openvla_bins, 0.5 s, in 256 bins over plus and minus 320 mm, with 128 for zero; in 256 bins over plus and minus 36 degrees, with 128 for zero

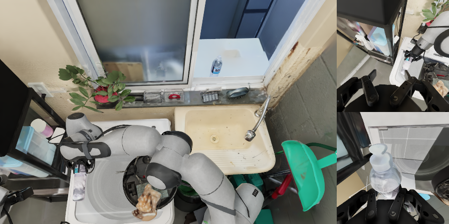R -452 308 1089, -15 84 53, 98 5 20, 59. L -548 299 766, -16 6 99, 93 -31 17, 88. Camera 1406, 0 -48 -88

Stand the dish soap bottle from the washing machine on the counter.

166 95 115 154 131 128 53 128 128 128 128 128 128 255
